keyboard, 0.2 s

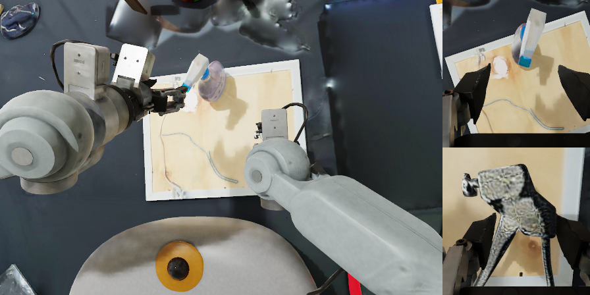R -2 777 62, 0 98 20, 100 -1 4, 53. L -200 559 163, 15 90 42, 96 -3 -28, 65. Camera 848, -18 98 8, 98 18 0

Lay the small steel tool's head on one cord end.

R> a46 s5 q3 x41 L> d19 r15 w30 i1 e8
